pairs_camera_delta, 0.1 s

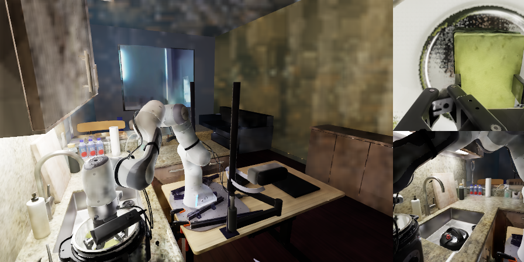R -294 422 670, 2 97 25, -70 19 -69, 59. Camera 834, 0 -97 -24

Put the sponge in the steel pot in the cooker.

position x=-1 y=+12 z=+5 rotation rx=-0.5 ry=-0.1 rz=+1.0 grip=-40
